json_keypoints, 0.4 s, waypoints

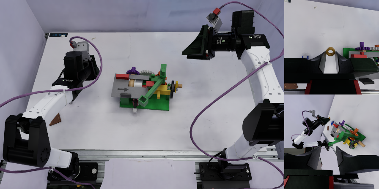R 367 -148 324, 32 88 -36, 34 -46 -82, 52. L 413 237 161, 84 -13 -53, -5 -98 17, 30. Camera -155 3 955, 48 2 -88, 0 -100 -2
{"right": {"points": [328.3, -253.4, 366.9, 354.5, -131.8, 353.1, 379.1, -164.7, 294.6]}, "left": {"points": [312.5, 253.0, 224.5, 411.9, 212.4, 165.4, 414.4, 261.5, 157.0]}}

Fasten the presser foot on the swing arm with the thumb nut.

{"right": {"points": [337.5, -245.2, 377.0, 370.0, -124.8, 364.2, 380.1, -156.0, 300.0]}, "left": {"points": [324.8, 212.9, 262.1, 433.0, 180.1, 220.7, 435.2, 199.4, 216.0]}}
